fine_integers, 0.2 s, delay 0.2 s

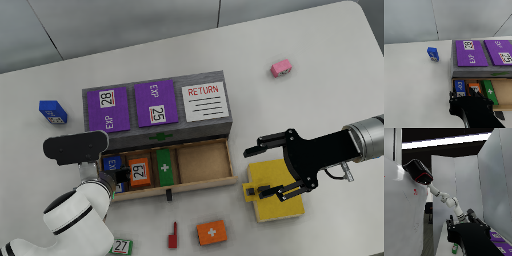R 278 -88 336, -9 99 7, 100 9 0, 54. L 397 156 68, 43 -3 -90, -7 -100 0, 46. Camera 164 37 900, 33 -7 -94, -22 -98 0
27757,-8768,33561,-10962,-11973,-11681,5359,39685,15557,6802,30479,-1044,6907,4633

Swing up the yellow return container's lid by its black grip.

28015,-9223,31300,-12520,-13384,-10823,5292,39676,15541,6812,30475,-1049,6903,4658
